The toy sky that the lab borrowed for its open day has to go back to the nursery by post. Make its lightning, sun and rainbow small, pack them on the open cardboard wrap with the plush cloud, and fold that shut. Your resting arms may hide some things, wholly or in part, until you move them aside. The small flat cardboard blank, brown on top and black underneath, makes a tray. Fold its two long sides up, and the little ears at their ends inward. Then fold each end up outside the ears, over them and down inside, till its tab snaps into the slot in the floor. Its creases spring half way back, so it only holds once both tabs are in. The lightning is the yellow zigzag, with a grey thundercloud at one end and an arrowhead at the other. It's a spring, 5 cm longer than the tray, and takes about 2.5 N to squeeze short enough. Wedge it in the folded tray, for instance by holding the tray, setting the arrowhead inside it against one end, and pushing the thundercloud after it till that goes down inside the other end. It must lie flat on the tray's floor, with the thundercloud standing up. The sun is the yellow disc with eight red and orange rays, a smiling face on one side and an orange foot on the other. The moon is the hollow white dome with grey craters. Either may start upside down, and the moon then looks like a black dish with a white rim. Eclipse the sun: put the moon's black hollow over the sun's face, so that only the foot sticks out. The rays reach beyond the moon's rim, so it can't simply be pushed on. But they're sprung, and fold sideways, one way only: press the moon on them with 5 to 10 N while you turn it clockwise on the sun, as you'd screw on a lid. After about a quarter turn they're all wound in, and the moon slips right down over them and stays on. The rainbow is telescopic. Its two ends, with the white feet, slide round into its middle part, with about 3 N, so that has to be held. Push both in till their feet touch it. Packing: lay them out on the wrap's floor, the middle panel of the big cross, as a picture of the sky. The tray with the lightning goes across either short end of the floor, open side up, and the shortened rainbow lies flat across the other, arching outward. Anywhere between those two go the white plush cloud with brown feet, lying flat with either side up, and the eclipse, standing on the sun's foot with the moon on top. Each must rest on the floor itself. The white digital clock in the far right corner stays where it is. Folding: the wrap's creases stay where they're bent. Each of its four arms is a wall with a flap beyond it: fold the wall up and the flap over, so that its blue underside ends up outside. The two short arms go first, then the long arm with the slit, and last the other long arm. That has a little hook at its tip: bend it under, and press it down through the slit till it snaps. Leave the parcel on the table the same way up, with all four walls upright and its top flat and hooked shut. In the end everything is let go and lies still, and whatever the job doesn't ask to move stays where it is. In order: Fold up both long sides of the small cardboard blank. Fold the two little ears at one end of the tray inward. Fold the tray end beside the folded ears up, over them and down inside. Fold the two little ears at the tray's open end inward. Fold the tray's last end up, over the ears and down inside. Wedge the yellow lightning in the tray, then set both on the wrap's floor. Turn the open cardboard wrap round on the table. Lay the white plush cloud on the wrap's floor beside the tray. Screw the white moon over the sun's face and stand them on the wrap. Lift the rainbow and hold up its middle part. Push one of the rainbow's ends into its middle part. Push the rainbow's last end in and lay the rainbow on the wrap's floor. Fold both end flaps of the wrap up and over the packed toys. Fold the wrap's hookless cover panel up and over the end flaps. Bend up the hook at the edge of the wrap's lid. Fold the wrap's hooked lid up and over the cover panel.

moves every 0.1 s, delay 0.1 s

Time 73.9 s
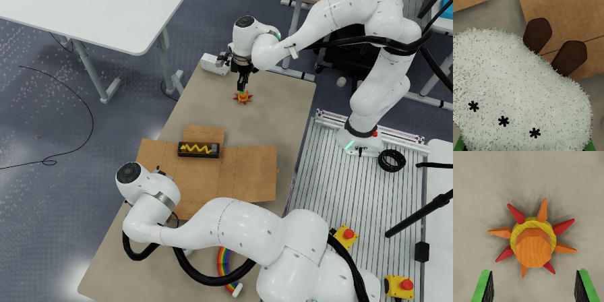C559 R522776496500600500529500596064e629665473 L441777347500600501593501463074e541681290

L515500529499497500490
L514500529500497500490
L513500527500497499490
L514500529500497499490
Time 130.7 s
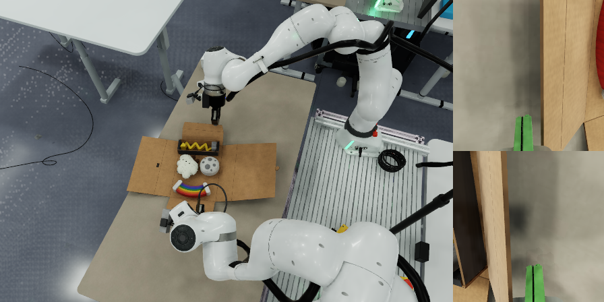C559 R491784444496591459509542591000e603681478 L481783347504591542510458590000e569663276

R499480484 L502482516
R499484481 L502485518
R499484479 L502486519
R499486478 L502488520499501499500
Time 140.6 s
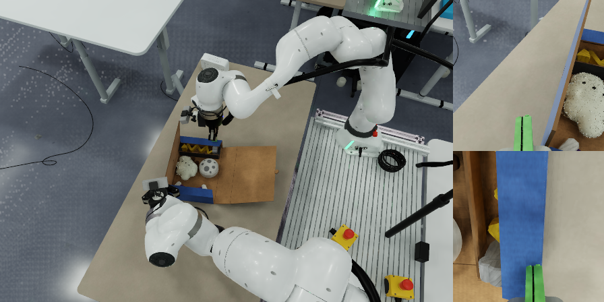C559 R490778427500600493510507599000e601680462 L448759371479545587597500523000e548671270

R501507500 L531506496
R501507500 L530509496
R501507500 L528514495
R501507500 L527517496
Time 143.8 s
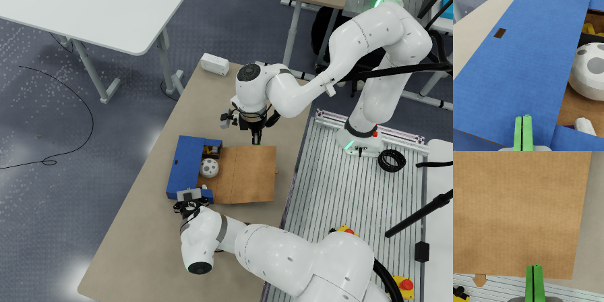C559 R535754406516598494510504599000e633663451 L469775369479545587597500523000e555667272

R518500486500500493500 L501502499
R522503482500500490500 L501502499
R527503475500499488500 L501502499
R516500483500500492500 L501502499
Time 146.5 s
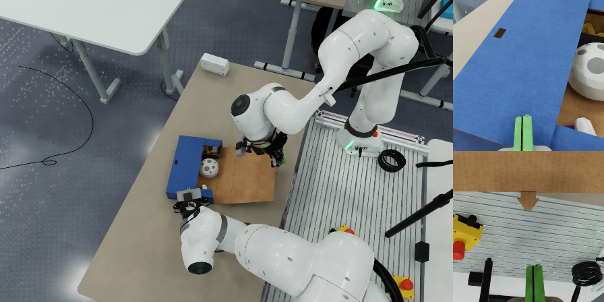C559 R556756389546589496510500600000e622666451 L469775369479545587597500523000e555667272

R504530495499502500500 L501506499
R503527496 L501506499
R504520497 L501506499
R504519497 L501506499
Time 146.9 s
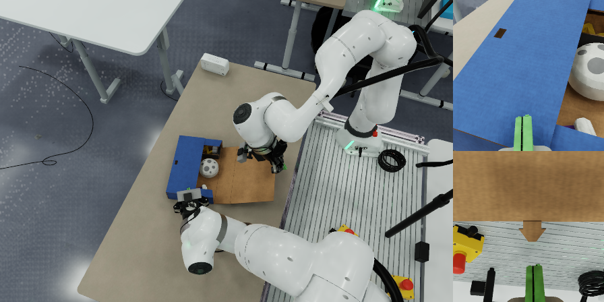C559 R558767388546589494512501599000e621667451 L469775369479545587597500524000e555667272

R504518498 L501506499
R504518499 L501506499
R502511499 L501506499
R500504499 L501506499
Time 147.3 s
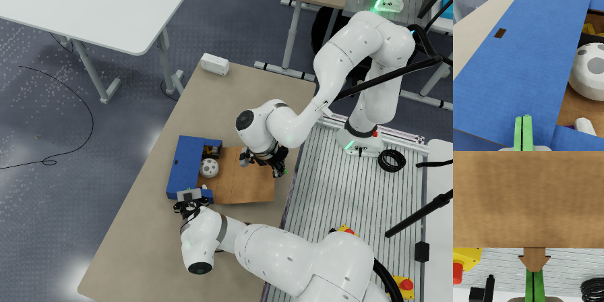C559 R560774387546589494512501599000e620667451 L469775369479545587597500524000e555667272

R495500500 L501506499
R492502501 L501506499
R490503501 L501506499
R491502501 L501506499
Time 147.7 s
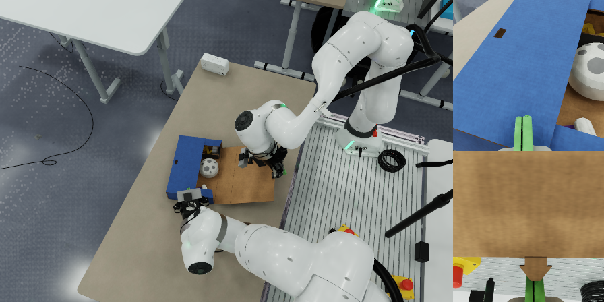C559 R557774387545589494512501599000e619668451 L469775369479545587597500524000e555667272

R491500501 L501506499
R492500501 L501506499
R492501500 L501506499
R492502500 L501506499
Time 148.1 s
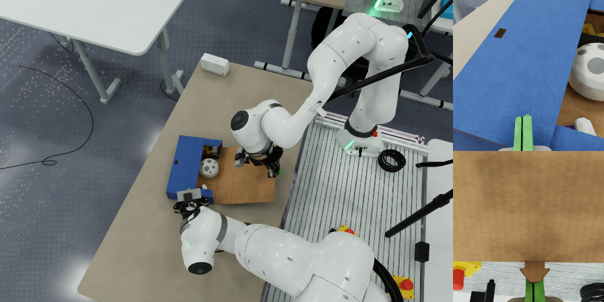C559 R554774388545589494512501599000e618668451 L469775369479545587597500524000e555667272

R503500502502500507500 L501506499
R513497503503500515500 L501506499
R515498505503500520500 L501506499
R510501505502500518500 L501506499
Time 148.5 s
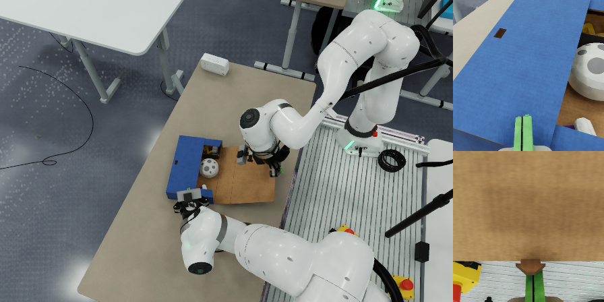C559 R557773389528596498511499599000e628665449 L469775369479545587597500524000e555667272

R498507506501500516500 L501506499
R495509506501500516500 L501506499
R498506504501500517500 L501506499
R500505504502500518500 L501506499
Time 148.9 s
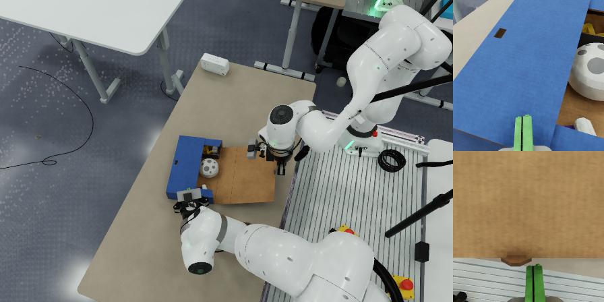C559 R556776391504600500512500599000e647661444 L469775369479545587597500524000e555667272

R498506505502500518500 L501506499
R497507505502500517500 L501506499
R497506505502500517500 L501506499
R497505504502500517500 L501506499
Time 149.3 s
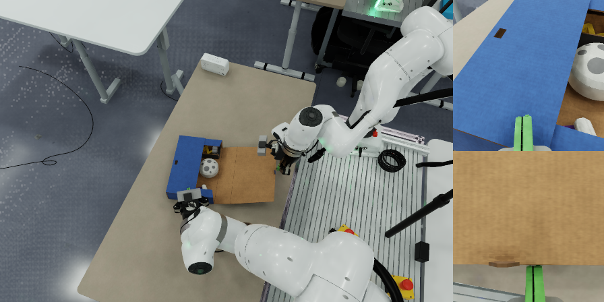C559 R554778393479598503512500599000e661662441 L469775369479545587597500524000e555667272

R498505504502500518500e523504496 L501506499
R498505505502500518500e521505493 L501506499
R492497504501500510500 L501506499
R486489503 L501506499
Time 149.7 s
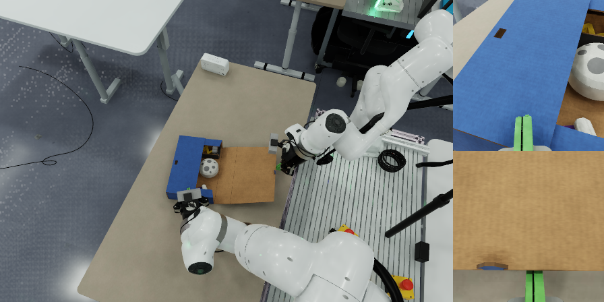C559 R553779396457590505512500599000e669663439 L469775369479545587597500524000e555667272

R480475500 L501506499
R481470500 L501506499
R489476500 L501506499
R488477500 L501506499
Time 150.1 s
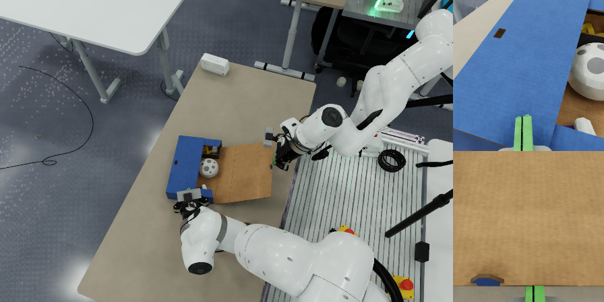C559 R546769397458591506512500599000e669663439 L469775369479545587597500524000e555667272

R484474500 L501506499
R485476501 L501506499
R483479501 L501506499
R480479501 L501506499
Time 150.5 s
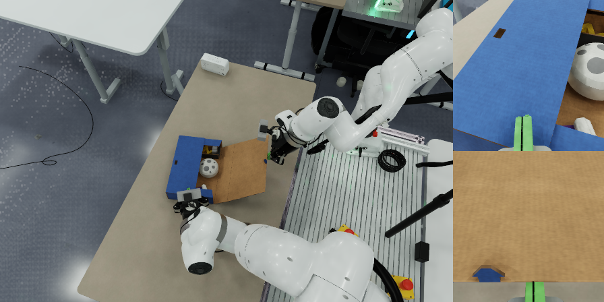C559 R541760397458591505512500599000e668663440 L469775369479545587597500524000e555667272

R480480501 L501506499
R480482502 L501506499
R477482501 L501506499
R479483501 L501506499
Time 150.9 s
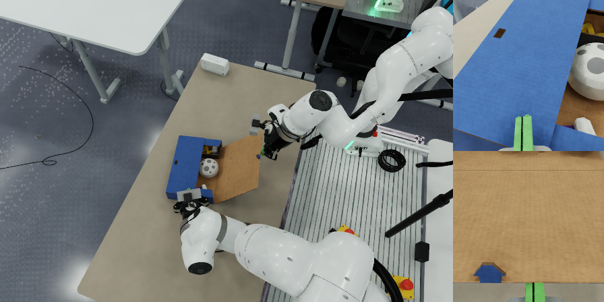C559 R532752398458590505512500599000e663662440 L469775369479545587597500524000e555667272

R477484502 L501506499
R474484502 L501506499
R476486502 L501506499
R475489502 L501506499
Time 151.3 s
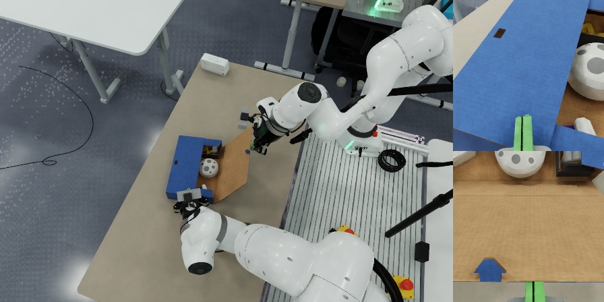C559 R522746400458591505512500599000e655661442 L469775369479545587597500524000e555667272

R473489502 L501506499
R475489501 L501506499
R472491502 L501506499
R470492502 L501506499
